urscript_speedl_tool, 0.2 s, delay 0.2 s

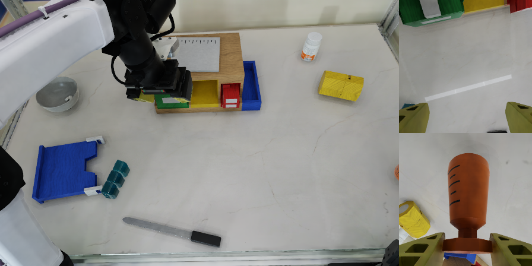R 390 496 242, -9 89 45, -56 33 -76, 36. L -89 443 374, 19 97 14, 97 -17 -18, 64. Camera 619, -4 84 54, 100 5 0

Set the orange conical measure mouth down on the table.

speedl(in_tool([0.030, -0.022, -0.012, -0.03, -0.20, 0.66]), a=5) # right
rq_move(255) # right
speedl(in_tool([-0.005, 0.000, 0.008, 0.00, -0.01, 0.01]), a=5) # left
rq_move(76) # left
